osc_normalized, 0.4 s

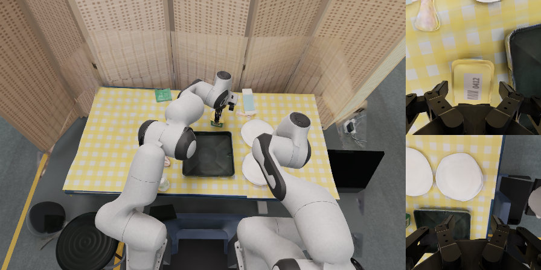R 316 -261 277, 3 10 -99, -100 -8 -4, 62. L 679 -68 75, 0 0 -100, -98 18 1, 85. Camera -158 17 1255, 51 0 -86, 4 -100 3

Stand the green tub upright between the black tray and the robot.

[-0.128, -0.255, -0.391, 0.393, -0.329, 0.288, 0.39, 0.000, -0.003, -0.234, -0.003, -0.007, -0.001, -0.06]
